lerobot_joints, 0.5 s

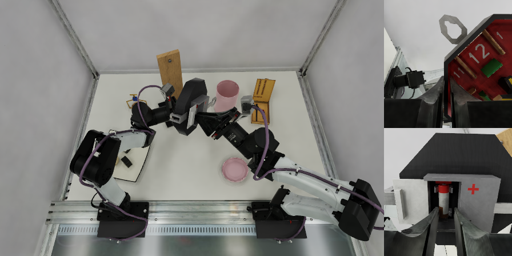R joints 51 59 38 40 3 34, 221 -7 375, 63 70 33, 73 -40 -56, 19. L joints -23 97 44 71 55 -98, 280 14 285, 17 -97 18, -11 16 98, 6. Camera -160 2 970, 49 3 -87, 0 -100 -3
{"right_j1.pos": 51.2, "right_j2.pos": 59.2, "right_j3.pos": 38.2, "right_j4.pos": 39.7, "right_j5.pos": 2.8, "right_j6.pos": 33.9, "right_grip.pos": 22, "left_j1.pos": -23.1, "left_j2.pos": 96.6, "left_j3.pos": 43.7, "left_j4.pos": 70.7, "left_j5.pos": 55.3, "left_j6.pos": -98.3, "left_grip.pos": 6}

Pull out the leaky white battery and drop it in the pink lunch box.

{"right_j1.pos": 51.0, "right_j2.pos": 59.4, "right_j3.pos": 40.5, "right_j4.pos": 38.3, "right_j5.pos": 1.9, "right_j6.pos": 33.8, "right_grip.pos": 21, "left_j1.pos": -23.3, "left_j2.pos": 97.1, "left_j3.pos": 44.4, "left_j4.pos": 70.8, "left_j5.pos": 55.9, "left_j6.pos": -97.9, "left_grip.pos": 0}
